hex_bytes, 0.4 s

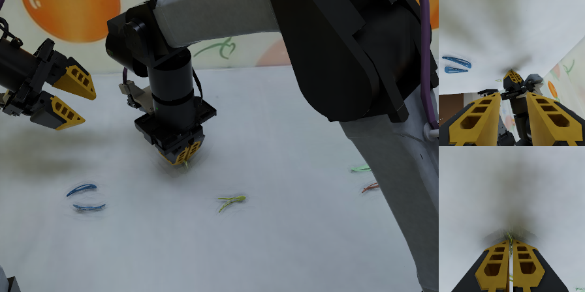R -60 518 430, 1 100 -1, 75 0 66, 2. L -199 434 451, 73 69 0, 24 -25 94, 35. Camera 530, 0 76 65, 100 0 0

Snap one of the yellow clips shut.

7F97FC75EBFD7F87EFFFF8047FE7FF8008008009DC
